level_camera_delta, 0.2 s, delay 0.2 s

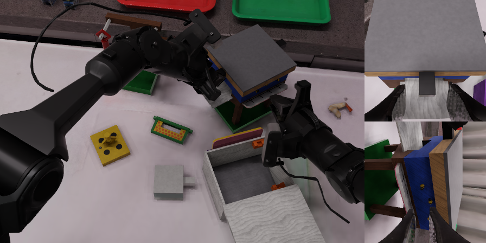R 182 589 394, -35 40 85, -5 -91 40, 14. L 61 572 454, 60 72 35, 51 0 -86, 41. Camera 752, 0 86 51, 100 0 0

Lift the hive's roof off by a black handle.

R489479475483516532499 L507500504501500499499
